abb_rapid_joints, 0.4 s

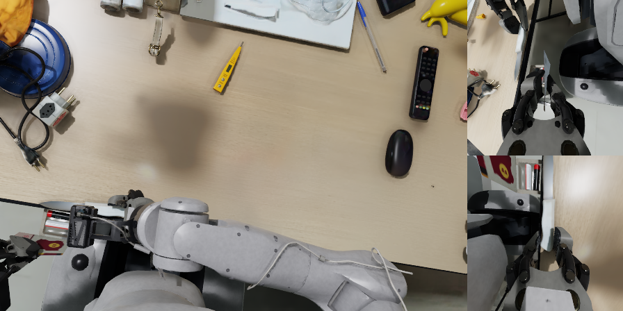R joints -57 -70 9 -107 -60 -11 67, 150 109 17, -7 46 -88, 100 7 -5, 27. L joints 120 -11 -40 -102 96 20 36, 54 253 20, 31 -78 -53, -93 -13 -35, 4. Camera 290 46 857, 1 -17 -99, 17 -97 17
T_ROB_R: MoveAbsJ [-57.4,-70.5,9.2,-107.2,-60.1,-11.4,66.8], vmax, fine, tool0;
T_ROB_R: g_MoveTo 27.0;
T_ROB_L: MoveAbsJ [119.7,-10.6,-40.0,-101.9,96.2,19.7,35.7], vmax, fine, tool0;
T_ROB_L: g_MoveTo 3.8;

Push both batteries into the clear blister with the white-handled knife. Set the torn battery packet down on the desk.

T_ROB_R: MoveAbsJ [-55.5,-63.9,12.3,-111.8,-56.7,-14.4,67.1], vmax, fine, tool0;
T_ROB_R: g_MoveTo 0.0;
T_ROB_L: MoveAbsJ [123.1,-11.4,-38.0,-100.7,98.5,27.7,36.3], vmax, fine, tool0;
T_ROB_L: g_MoveTo 2.4;
